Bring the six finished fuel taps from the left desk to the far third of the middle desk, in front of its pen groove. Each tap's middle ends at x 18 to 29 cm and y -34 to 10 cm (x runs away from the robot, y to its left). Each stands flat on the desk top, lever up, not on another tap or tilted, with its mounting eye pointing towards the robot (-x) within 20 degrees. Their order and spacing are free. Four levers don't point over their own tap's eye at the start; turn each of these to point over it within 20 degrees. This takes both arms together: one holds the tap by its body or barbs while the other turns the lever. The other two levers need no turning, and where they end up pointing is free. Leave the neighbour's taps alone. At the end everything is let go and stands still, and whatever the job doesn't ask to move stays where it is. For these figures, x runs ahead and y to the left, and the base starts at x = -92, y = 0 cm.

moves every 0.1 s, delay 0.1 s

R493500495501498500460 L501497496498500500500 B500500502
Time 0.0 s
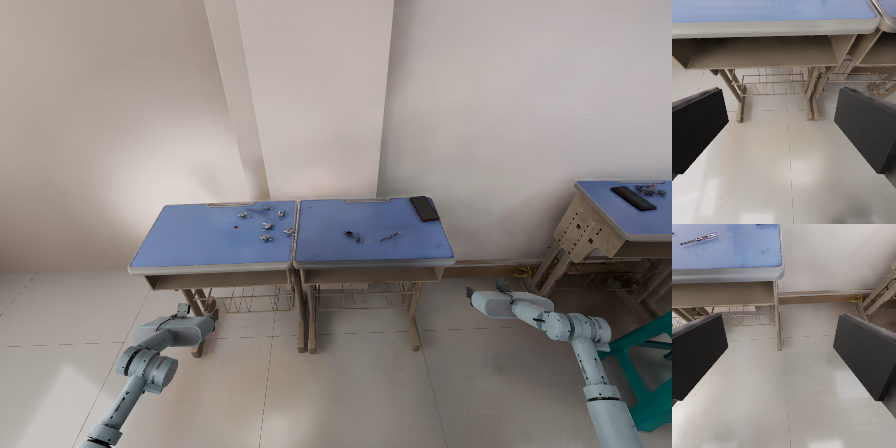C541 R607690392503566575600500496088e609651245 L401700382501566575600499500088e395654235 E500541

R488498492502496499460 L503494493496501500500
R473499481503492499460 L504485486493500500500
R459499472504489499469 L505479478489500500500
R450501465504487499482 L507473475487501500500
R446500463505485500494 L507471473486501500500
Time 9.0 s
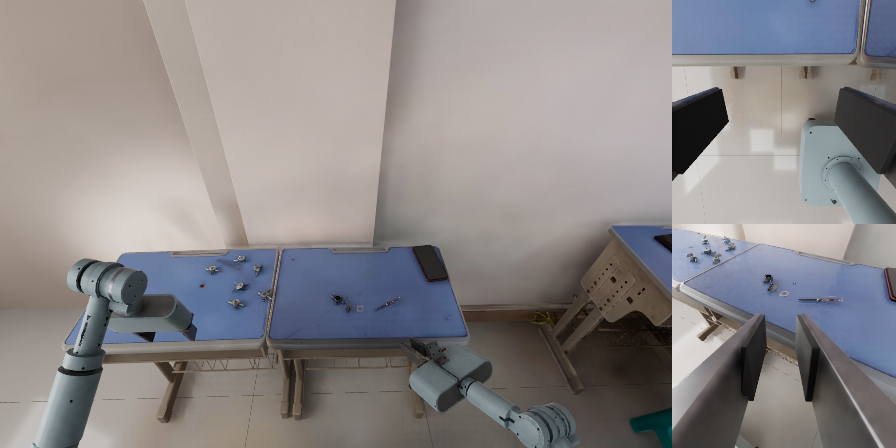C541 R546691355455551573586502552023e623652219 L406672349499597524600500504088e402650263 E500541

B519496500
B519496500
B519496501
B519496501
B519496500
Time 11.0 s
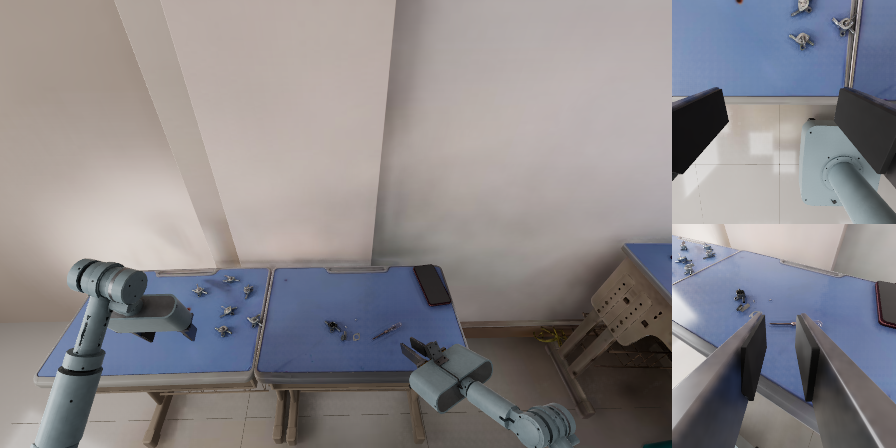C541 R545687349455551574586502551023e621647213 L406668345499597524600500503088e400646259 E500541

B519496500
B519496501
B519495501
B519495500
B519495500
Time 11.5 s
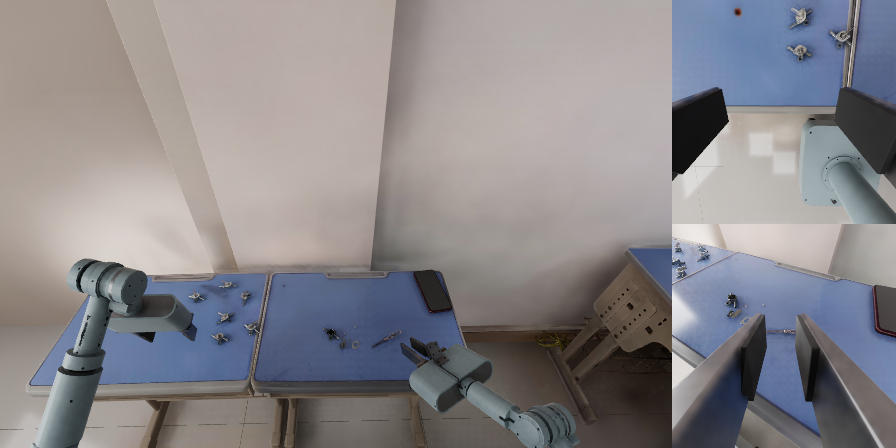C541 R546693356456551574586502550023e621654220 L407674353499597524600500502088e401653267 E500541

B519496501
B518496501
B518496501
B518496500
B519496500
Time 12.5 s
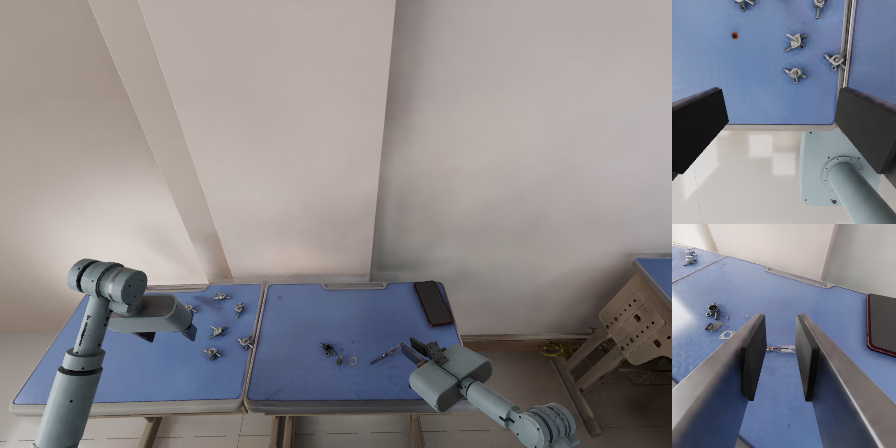C541 R544688356456551574586502551023e620649220 L405669352499597524600500503088e399648266 E500541

B519496501
B519496500
B519496500
B519496501
B519496501
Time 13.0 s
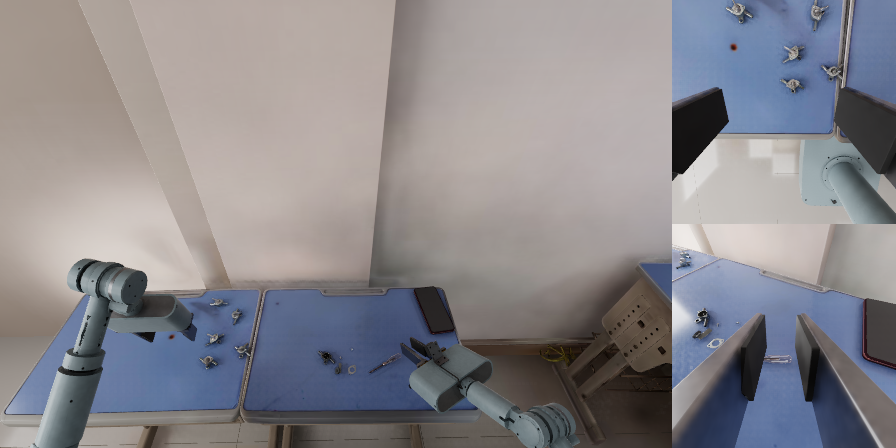C542 R547688354455551574586502551023e623649218 L408669349499597524600500503088e403647263 E500541

B519496501
B519496500
B519496500
B519496501
B519496500
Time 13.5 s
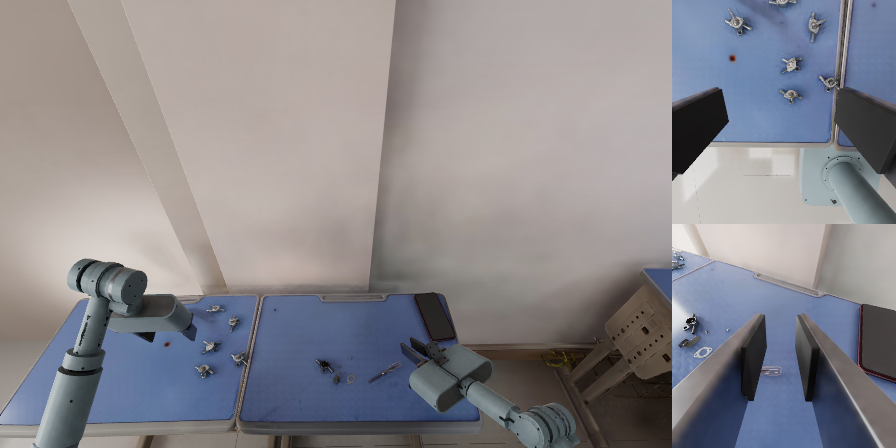C540 R546685353455551574586502551023e622646217 L407666349499597524600500503088e402644263 E500541

B519496500
B519495501
B519495501
B519495500
B519496500
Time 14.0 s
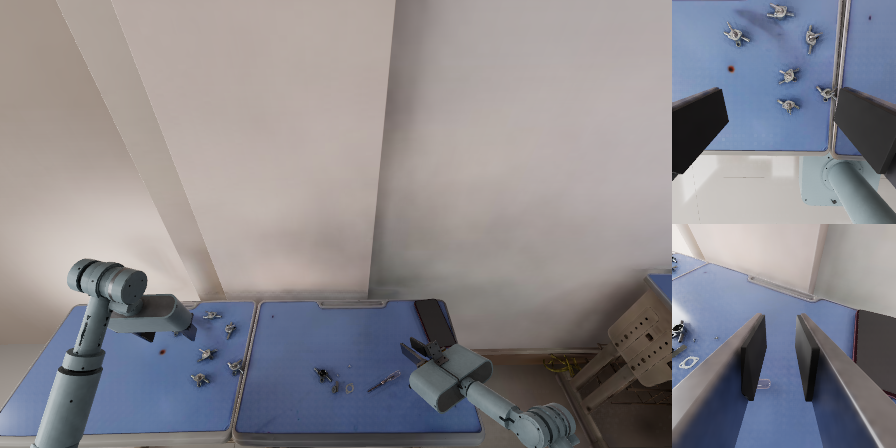C542 R544691351455551574586502551023e621652216 L405672346499597524600500504088e400651260 E500541

B519496501
B519496501
B519496501
B519496500
B519496500
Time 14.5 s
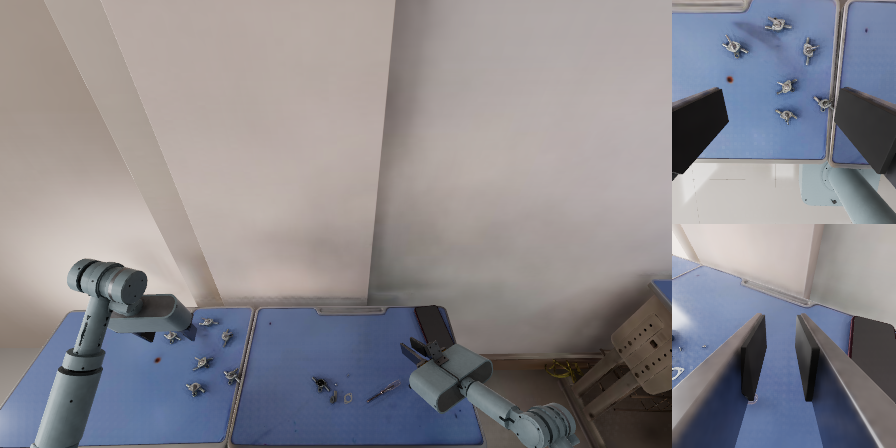C541 R543691351455551574586502551023e620652215 L404672347499597524600500503088e399651261 E500541

B519496501
B519496501
B514497500
B509498500
hold
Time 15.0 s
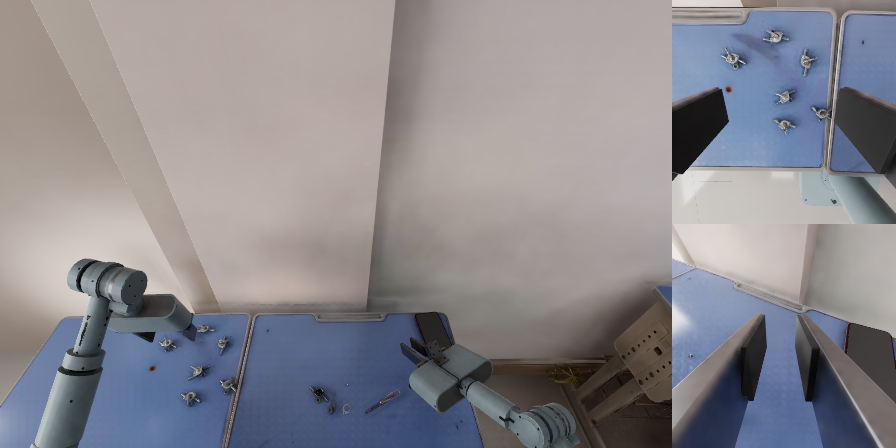C542 R547694353455551573585502552023e625654218 L408675347499597524600500504088e404653261 E500541

hold
hold
hold
R492502499501499500500 L500507495499500500460
R484504498501497500500 L500514490497499500460
R466510495501494501500 L501530479494497500460
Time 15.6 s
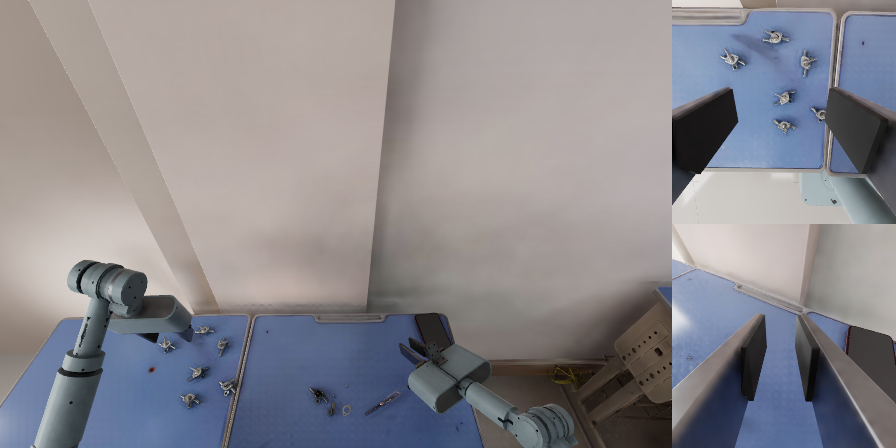C542 R545694352454550573585500553023e624655218 L408676346499597523600500504062e404654259 E500541

R451513494502492502500 L503543471491496500463
R440517492502490502500 L503552463489495500476
R435517492503490502500 L503556461489495499492
R434517492503490502500 L503550465490496499500
R433517492502489503500 L503542470491496499500
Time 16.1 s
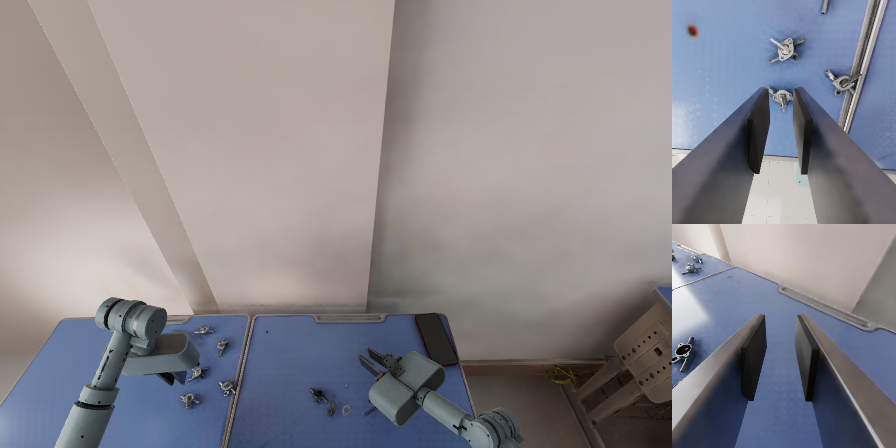C542 R514703348440545566574500567023e619657231 L409702328499600505599501512018e406657245 E500541

R434517493502489503500 L502525481495498500500
R435517493503489502500 L500512490498499500500
R439516492503490502500 L500505496
R443514493502490502500 L500502499
R460510496501493501500
